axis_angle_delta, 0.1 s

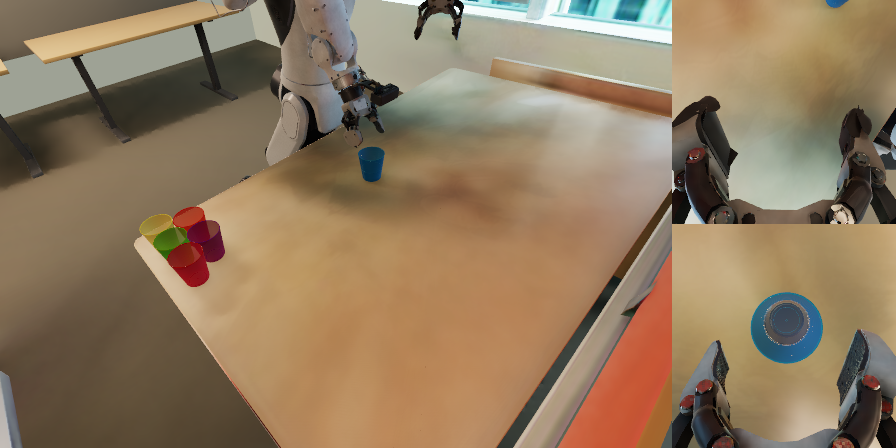R 367 -147 125, 50 0 -87, 0 -100 0, 95. L 376 107 320, 24 -44 -86, -87 -50 1, 91. Camera 985 -779 616, -59 46 -67, 67 74 -8

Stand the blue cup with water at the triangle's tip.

right position: 0.5 0.0 -2.5; rotation: -0.17 0.54 0.83 0.1; gripper: 9.6
left position: 0.0 0.0 0.0; gripper: 9.1
